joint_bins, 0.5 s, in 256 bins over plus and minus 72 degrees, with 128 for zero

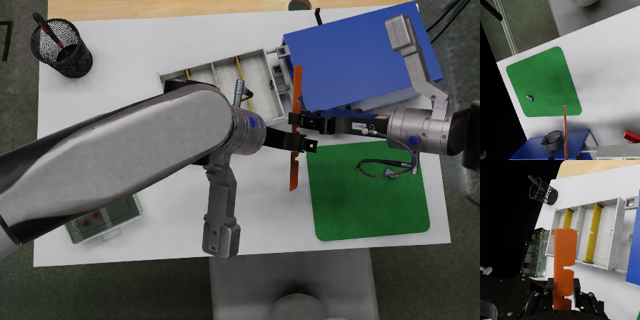R joints 36 48 -59 -113 115 26 -21, 374 39 192, 29 81 -50, 32 -58 -75, 25. L joints -90 53 106 -114 35 -33 -32, 335 56 180, 5 -53 -84, 28 82 -50, 28. Camera 204 146 816, 17 -1 -98, -6 -100 0

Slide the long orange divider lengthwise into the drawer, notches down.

128 128 128 128 128 128 128 0 128 128 128 128 128 128 128 0
